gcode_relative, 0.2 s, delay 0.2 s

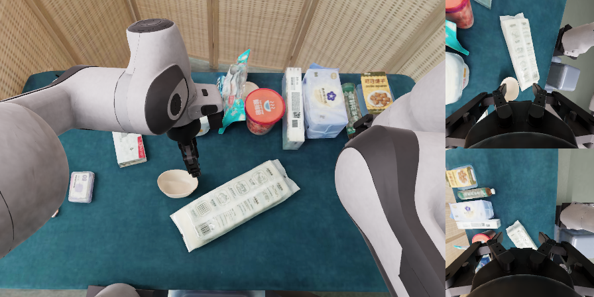R 338 -241 321, 3 0 -100, -100 0 -3, 85. L 363 79 206, -32 -15 -94, -89 -28 35, 61. Camera 157 -3 832, 36 2 -93, 9 -100 1

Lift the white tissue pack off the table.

T2 G91 G1 X6.4 Y-20.2 Z-16.3 A-0.4 B2.4 C2.5 S61.0
